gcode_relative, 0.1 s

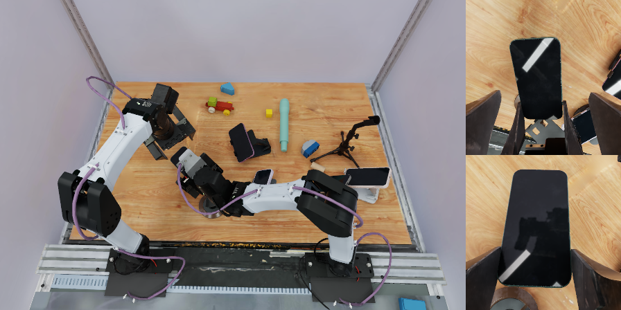R 258 143 110, 71 59 -37, 69 -68 25, 71. L 316 200 179, 37 3 -93, 59 -78 21, 91. Camera -182 2 959, 51 2 -86, 2 -100 -1

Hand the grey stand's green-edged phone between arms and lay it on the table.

T1 G91 G1 X-0.2 Y0.0 Z-0.3 A0.0 B0.0 C0.0 S49.8
T2 G91 G1 X0.0 Y0.0 Z0.0 A-0.1 B-0.1 C-0.1 S90.6
